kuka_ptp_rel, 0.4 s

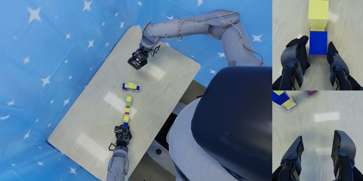R joints -9 -37 -5 -83 -34 -48 26, 442 -173 122, 4 57 -82, 100 -7 0, 49. L joints 28 -24 28 -104 42 2 13, 279 180 28, 37 -67 -64, -87 -49 0, 29. Camera 260 88 1032, 10 -14 -98, -82 -57 0

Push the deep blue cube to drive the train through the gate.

R: GRIP(50.5)
L: PTP_REL {A1 -0.33, A2 -3.51, A3 -1.17, A4 0.16, A5 -1.93, A6 1.51, A7 -2.68}
L: GRIP(23.3)
